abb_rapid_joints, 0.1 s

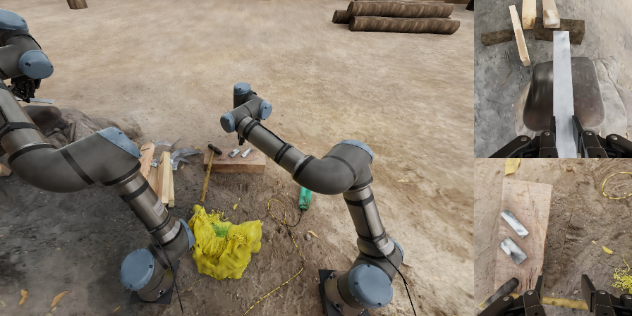R joints -44 -132 -47 -91 90 125, 640 69 367, 0 -1 -100, -99 -17 0, 48. L joints -41 -114 -43 -87 109 -35, 509 921 667, 1 53 -85, 100 -3 0, 22. Camera -123 54 1096, 66 3 -75, 6 -100 2
T_ROB_R: MoveAbsJ [-44.3,-132.1,-46.8,-91.2,90.0,125.4], vmax, fine, tool0;
T_ROB_R: g_MoveTo 48.4;
T_ROB_L: MoveAbsJ [-40.5,-114.1,-43.3,-87.1,109.5,-34.6], vmax, fine, tool0;
T_ROB_L: g_MoveTo 22.5;

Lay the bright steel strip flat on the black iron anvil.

T_ROB_L: MoveAbsJ [-39.3,-112.9,-47.1,-84.4,108.7,-33.8], vmax, fine, tool0;
T_ROB_L: g_MoveTo 0.1;
